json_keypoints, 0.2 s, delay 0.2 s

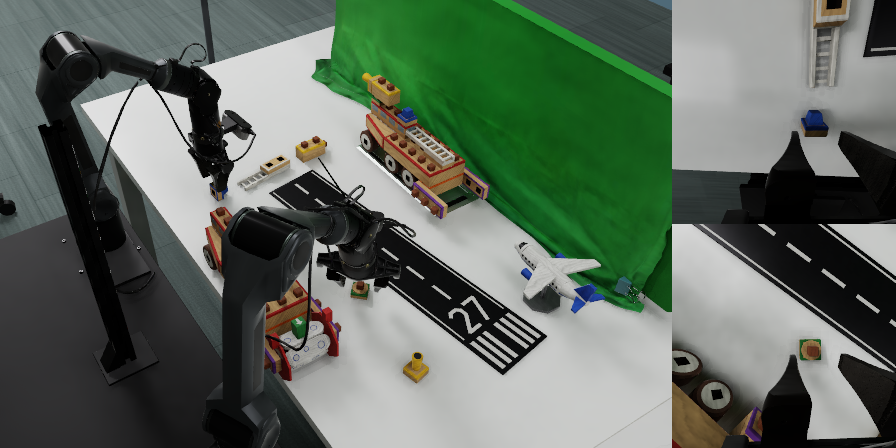R 335 -109 45, 24 24 -94, 71 -71 0, 56. L 244 301 51, -1 -1 -100, 8 -100 1, 54. Camera -192 -832 994, 41 62 -67, 84 -55 0
{"right": {"points": [306.7, -138.3, 158.0, 308.0, -82.5, 45.1, 362.2, -136.4, 45.0]}, "left": {"points": [244.4, 301.4, 171.4, 246.4, 263.7, 51.6, 240.7, 337.8, 51.2]}}

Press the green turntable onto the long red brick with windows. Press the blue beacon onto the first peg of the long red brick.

{"right": {"points": [309.9, -133.6, 141.7, 311.6, -78.3, 28.7, 365.3, -131.3, 28.8]}, "left": {"points": [245.6, 300.5, 154.5, 248.2, 263.5, 34.4, 242.0, 338.4, 34.7]}}
